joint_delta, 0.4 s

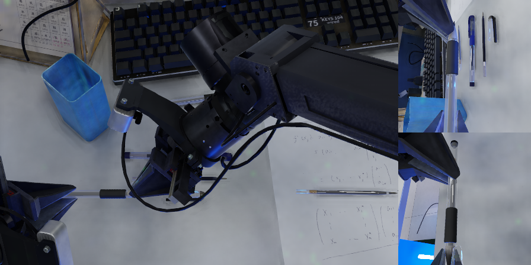R joints 38 125 97 -39 -48 -27, 296 105 99, -30 74 -60, 88 -4 -48, 7. L joints -1 72 14 26 40 93, 290 193 93, 64 -66 -38, -51 0 -86, 10. Camera -5 0 715, 52 5 -85, 1 -100 -6

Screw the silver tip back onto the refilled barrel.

R500499497504500502510 L500500500502501501490
